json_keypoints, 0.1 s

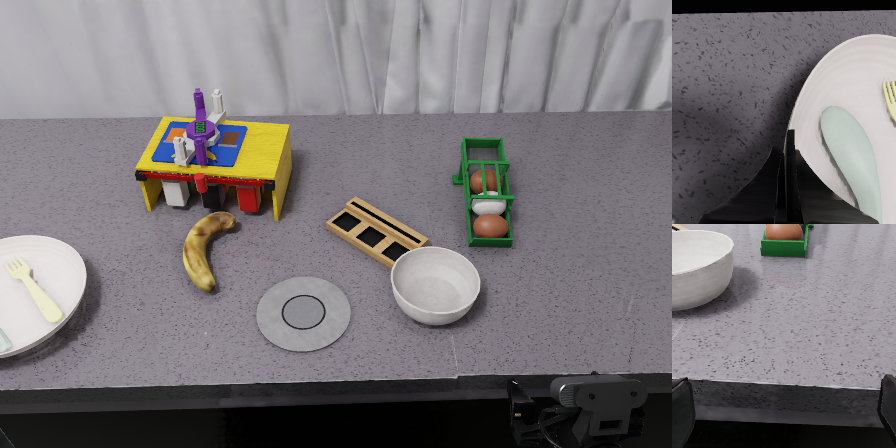R 177 -275 39, 94 10 -34, 9 -100 -4, 100. L 275 559 45, 70 -5 -71, 37 -82 43, 4. Camera -251 0 726, 72 0 -69, 0 -100 0
{"right": {"points": [64.6, -286.6, 80.0, 171.4, -215.1, 41.6, 182.5, -334.3, 37.4]}, "left": {"points": [190.8, 564.9, 130.1, 279.6, 548.9, 50.1, 270.8, 568.2, 39.9]}}

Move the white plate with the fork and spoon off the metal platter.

{"right": {"points": [64.7, -286.6, 80.0, 171.5, -215.2, 41.5, 182.5, -334.4, 37.4]}, "left": {"points": [191.2, 564.8, 114.5, 278.1, 548.5, 32.8, 270.6, 564.7, 23.9]}}
